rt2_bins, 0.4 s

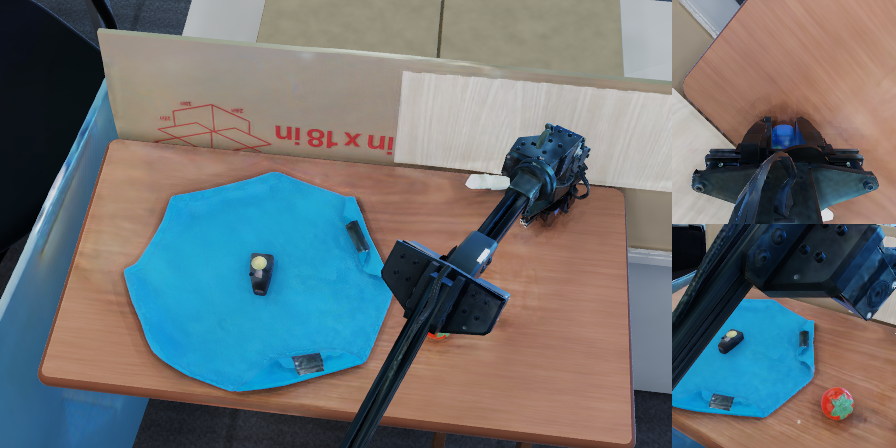R 432 -234 15, 12 -12 -99, -71 69 -17, 19. Camera -196 -40 965, 52 6 -85, 12 -99 0

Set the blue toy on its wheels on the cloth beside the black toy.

0 119 130 126 128 128 128 186
